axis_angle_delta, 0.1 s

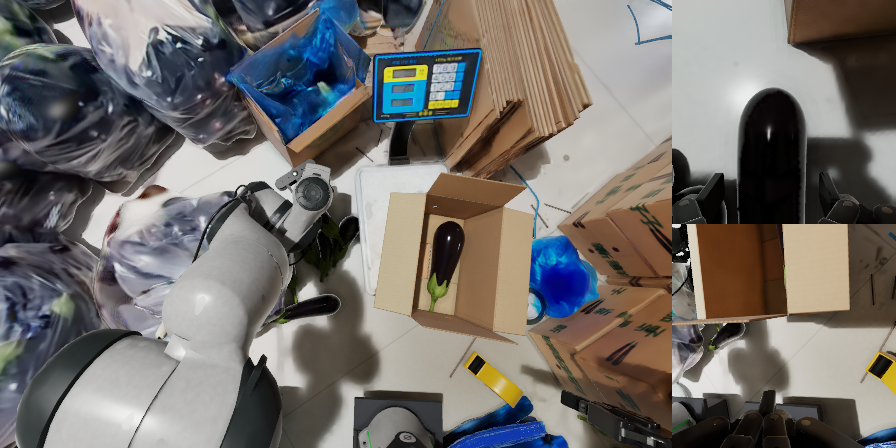R 214 -440 431, 10 49 -87, -19 -85 -50, 0. L 618 43 56, 18 10 -98, 58 -81 2, 77. Camera 419 -36 927, 15 0 -99, 4 -100 1

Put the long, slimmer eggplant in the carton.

right position: 0.0 0.0 0.0; rotation: -0.85 -0.52 0.11 0.1; gripper: 0.0
left position: 0.6 0.2 -2.0; rotation: -0.21 -0.88 0.44 0.3; gripper: 7.7
